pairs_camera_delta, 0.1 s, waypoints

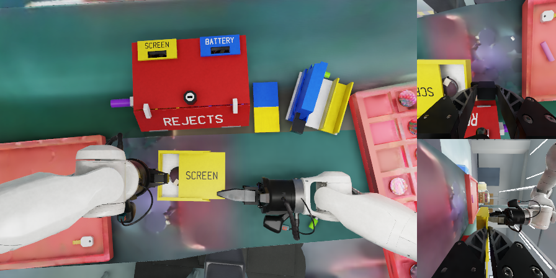R 31 120 730, -100 -1 6, -6 -9 -99, 3. L -148 84 741, 5 9 99, -100 0 5, 32. Camera 868, -5 -9 -99

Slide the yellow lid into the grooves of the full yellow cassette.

R: position x=-7 y=+1 z=+0 rotation rx=-0.2 ry=-0.6 rz=-0.1 grip=-3 | L: position x=+0 y=+0 z=+0 rotation rx=-0.1 ry=+0.0 rz=+0.0 grip=-15
